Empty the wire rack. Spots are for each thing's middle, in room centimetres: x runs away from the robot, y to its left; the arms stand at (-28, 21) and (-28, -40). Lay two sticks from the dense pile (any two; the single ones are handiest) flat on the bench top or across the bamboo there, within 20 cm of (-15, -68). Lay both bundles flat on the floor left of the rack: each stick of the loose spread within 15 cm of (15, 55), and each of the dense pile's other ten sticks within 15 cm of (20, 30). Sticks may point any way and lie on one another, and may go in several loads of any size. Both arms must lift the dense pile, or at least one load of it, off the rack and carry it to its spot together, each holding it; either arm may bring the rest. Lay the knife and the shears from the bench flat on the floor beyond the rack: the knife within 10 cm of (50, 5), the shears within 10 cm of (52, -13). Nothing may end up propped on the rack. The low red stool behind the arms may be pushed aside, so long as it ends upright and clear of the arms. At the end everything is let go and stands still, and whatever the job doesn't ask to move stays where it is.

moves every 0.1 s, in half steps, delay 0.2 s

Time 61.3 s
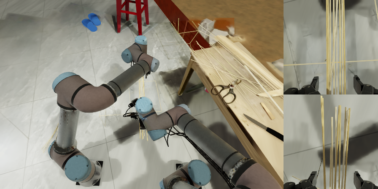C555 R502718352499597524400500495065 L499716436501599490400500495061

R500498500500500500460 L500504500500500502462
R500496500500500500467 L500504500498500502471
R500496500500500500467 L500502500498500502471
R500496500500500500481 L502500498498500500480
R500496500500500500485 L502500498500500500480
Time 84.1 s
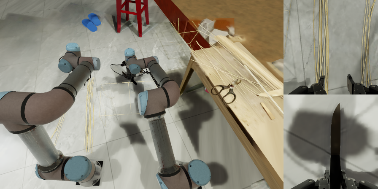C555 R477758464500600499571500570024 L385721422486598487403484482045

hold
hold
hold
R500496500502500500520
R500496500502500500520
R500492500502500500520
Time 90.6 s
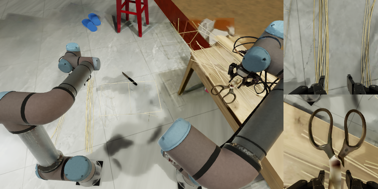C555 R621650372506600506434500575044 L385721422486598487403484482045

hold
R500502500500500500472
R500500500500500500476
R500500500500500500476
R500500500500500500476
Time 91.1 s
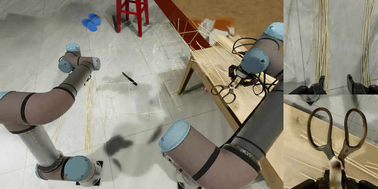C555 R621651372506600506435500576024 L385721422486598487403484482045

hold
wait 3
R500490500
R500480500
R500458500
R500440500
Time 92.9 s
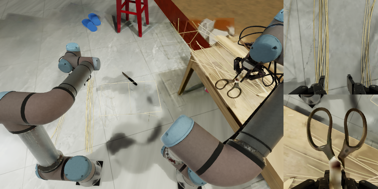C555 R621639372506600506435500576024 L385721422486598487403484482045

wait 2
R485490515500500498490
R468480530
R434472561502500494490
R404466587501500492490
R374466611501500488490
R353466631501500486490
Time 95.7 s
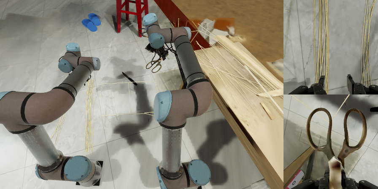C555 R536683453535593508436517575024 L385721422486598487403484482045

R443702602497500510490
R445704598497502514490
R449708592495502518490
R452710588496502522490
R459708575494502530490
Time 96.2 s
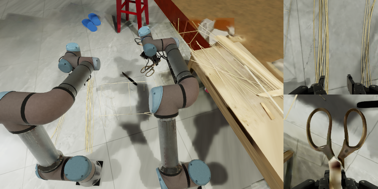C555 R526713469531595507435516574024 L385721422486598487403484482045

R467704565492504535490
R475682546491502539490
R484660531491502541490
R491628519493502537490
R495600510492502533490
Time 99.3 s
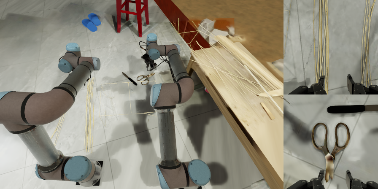C555 R516738483500600500434500575044 L385721422486598487403484482045

R494492500
R496496500
hold
hold
hold
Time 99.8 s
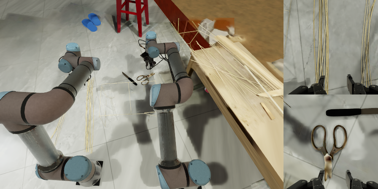C555 R514735483500600500434500575044 L385721422486598487403484482045

hold
hold
hold
hold
hold
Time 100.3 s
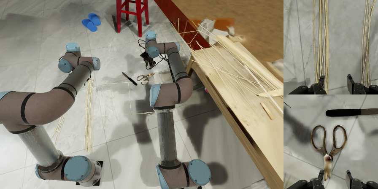C555 R514735483500600500434500575044 L385721422486598487403484482045

hold
hold
hold
hold
hold
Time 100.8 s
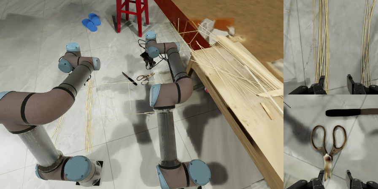C555 R514735483500600500434500575044 L385721422486598487403484482045

hold
hold
hold
hold
hold
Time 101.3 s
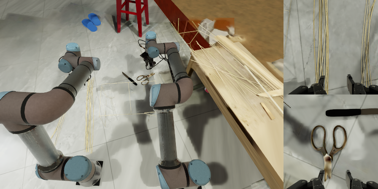C555 R514735483500600500434500575044 L385721422486598487403484482045

done
